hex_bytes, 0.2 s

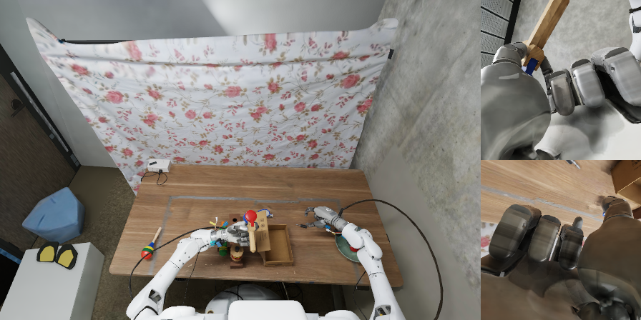R 355 1197 652, -44 89 11, -7 9 -99, 36, tips -60 -140 235, -57 -185 235, -29 -144 135, -8 -146 131, 11 -151 124. L 44 914 459, 30 -75 -59, 95 29 13, 20, tips -65 151 222, -66 180 222, -32 151 125, -12 153 123, 9 160 116. Camera 1332, 0 75 67, 100 0 0

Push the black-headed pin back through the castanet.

8E97A98EA7F77D78E7A20800800800800800800800800800800800800800800800800800800800800800FFF800800800800800800800800800800800800800800800
